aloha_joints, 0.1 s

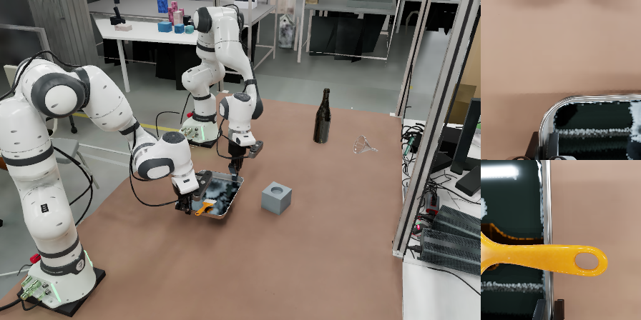R joints 50 0 9 -155 17 163 42, 225 -148 97, -2 17 -99, 2 -99 -17, 9. L joints -20 14 -30 -138 1 156 -51, 317 110 97, -2 -16 -99, 2 -99 16, 9. Camera 773 -1108 1018, -28 79 -54, 94 34 0
[-0.353, 0.237, -0.528, -2.409, 0.017, 2.718, -0.886, 0.10, 0.865, 0.007, 0.156, -2.700, 0.305, 2.848, 0.726, 0.10]

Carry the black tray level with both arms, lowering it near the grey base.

[-0.324, 0.114, -0.581, -2.433, -0.093, 2.657, -0.801, 0.00, 0.869, -0.136, 0.165, -2.724, 0.267, 2.749, 0.801, 0.00]
